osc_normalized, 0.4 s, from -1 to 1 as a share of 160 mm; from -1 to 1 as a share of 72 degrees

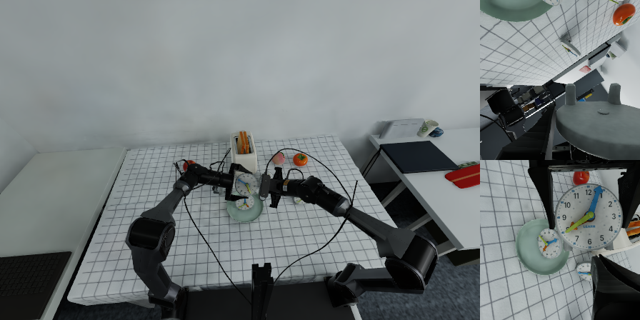R 311 -51 249, 55 49 -68, 83 -23 51, 0. L 337 13 231, 5 -88 -47, 83 -23 52, 92. Camera -112 53 874, 67 -2 -74, -6 -100 -2

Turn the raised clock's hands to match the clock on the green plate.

[0.020, 0.059, 0.037, -0.032, 0.016, -0.022, 1.00, 0.000, 0.000, 0.000, 0.000, 0.000, 0.000, -0.56]
